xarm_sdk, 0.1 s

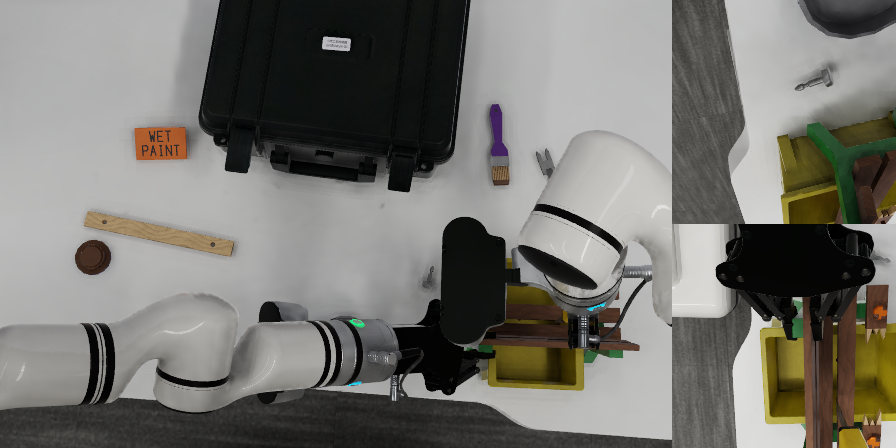R 290 -217 172, 0 -27 -96, 100 6 -2, 16. L 253 -134 106, 17 -78 -60, 98 6 21, 14. Camera 156 3 975, 23 2 -97, 10 -99 0
right.set_servo_cartesian([290.1, -216.8, 172.2, -179.0, 15.8, 93.8])
right.set_gripper_position(218)
left.set_servo_cartesian([253.3, -133.8, 106.4, 160.9, 50.5, 78.4])
left.set_gripper_position(195)

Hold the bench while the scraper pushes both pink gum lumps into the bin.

right.set_servo_cartesian([290.1, -218.1, 173.4, -179.1, 15.9, 93.5])
right.set_gripper_position(0)
left.set_servo_cartesian([253.4, -133.8, 106.5, 160.8, 50.4, 78.3])
left.set_gripper_position(0)
